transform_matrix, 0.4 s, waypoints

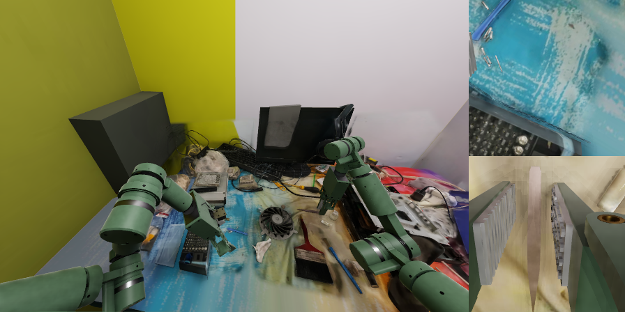R 551 -396 27, 0 0 -100, -98 20 0, 22. L 380 24 121, 17 -39 -90, -92 -39 0, 85. Base. Camera 110 -1 620, 83 0 -56, 0 -100 0
right matrix: -0.197 -0.980 0.001 0.551 -0.980 0.197 -0.002 -0.396 0.002 -0.001 -1.000 0.027; gripper: 0.022
left matrix: 0.354 -0.920 0.168 0.380 -0.833 -0.392 -0.391 0.024 0.426 -0.001 -0.905 0.121; gripper: 0.085
base: 0.000 0.000 0.000

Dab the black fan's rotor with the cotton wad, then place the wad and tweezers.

right matrix: -0.197 -0.980 0.002 0.550 -0.980 0.197 -0.002 -0.396 0.001 -0.002 -1.000 0.017; gripper: 0.023
left matrix: 0.355 -0.920 0.167 0.380 -0.833 -0.392 -0.391 0.024 0.425 -0.001 -0.905 0.121
